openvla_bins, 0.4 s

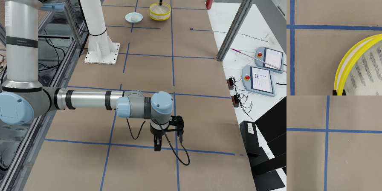R 65 212 811, 0 61 79, -5 79 -61, 87. L 184 -967 1769, 1 57 82, -7 82 -57, 10. Camera 996, 0 -57 -82

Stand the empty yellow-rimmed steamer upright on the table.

128 128 128 128 128 128 254 113 191 84 128 128 128 0
